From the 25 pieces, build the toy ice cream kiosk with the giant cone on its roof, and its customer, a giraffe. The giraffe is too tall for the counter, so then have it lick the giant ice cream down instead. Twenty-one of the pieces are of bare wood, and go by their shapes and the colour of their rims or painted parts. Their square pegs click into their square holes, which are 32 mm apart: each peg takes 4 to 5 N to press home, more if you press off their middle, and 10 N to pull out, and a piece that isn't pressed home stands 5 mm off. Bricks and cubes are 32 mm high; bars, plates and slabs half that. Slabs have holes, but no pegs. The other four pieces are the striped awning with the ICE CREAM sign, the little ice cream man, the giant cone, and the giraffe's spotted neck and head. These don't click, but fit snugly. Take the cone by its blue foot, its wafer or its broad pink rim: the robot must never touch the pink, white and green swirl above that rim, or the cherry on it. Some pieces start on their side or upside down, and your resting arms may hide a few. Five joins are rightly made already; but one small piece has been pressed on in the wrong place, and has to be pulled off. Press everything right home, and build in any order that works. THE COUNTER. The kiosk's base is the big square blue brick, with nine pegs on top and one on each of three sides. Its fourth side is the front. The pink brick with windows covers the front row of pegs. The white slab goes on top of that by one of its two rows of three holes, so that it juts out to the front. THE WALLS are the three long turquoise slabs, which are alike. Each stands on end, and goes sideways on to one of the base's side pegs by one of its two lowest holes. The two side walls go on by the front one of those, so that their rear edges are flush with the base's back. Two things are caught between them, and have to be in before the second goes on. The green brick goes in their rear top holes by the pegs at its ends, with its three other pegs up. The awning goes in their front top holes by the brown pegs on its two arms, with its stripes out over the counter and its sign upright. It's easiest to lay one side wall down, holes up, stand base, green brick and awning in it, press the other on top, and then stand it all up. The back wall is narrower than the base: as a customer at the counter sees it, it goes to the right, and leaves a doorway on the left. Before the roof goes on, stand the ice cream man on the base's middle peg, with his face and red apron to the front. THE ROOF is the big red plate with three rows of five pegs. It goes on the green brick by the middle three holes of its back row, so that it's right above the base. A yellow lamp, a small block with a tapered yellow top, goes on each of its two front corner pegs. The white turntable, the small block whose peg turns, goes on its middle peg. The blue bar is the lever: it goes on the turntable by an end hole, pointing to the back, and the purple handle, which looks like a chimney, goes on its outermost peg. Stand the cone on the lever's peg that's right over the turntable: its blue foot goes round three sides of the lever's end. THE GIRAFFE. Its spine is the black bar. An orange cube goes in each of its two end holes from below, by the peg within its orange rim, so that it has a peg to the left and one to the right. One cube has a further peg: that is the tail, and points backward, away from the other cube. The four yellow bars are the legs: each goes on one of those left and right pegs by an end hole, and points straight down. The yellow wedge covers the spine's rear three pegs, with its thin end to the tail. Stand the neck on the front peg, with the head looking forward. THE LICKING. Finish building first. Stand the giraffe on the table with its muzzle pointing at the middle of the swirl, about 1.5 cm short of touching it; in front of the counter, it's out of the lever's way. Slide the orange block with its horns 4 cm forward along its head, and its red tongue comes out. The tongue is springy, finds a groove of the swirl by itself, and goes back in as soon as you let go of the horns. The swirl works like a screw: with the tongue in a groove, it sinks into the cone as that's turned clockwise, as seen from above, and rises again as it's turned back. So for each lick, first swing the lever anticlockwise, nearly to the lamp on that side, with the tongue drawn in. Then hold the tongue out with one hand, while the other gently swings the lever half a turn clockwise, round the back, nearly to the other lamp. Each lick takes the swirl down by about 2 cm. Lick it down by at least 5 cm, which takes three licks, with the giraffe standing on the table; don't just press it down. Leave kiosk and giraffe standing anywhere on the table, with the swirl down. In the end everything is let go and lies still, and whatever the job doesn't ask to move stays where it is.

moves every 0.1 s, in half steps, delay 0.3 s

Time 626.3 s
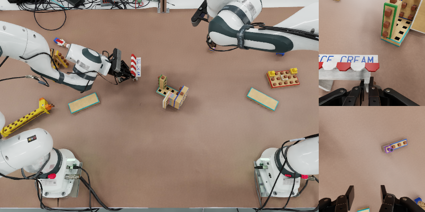C570 R558698403523596514558475577050e617602304 L456753388572570503504500400009e357623331

R438486487520516492500 L500508500500500502517
R434490491524518494500 L500508500500500502517
R424490489528522494500 L500508500500500502517
R440492493522516496500 L500506500500500502507
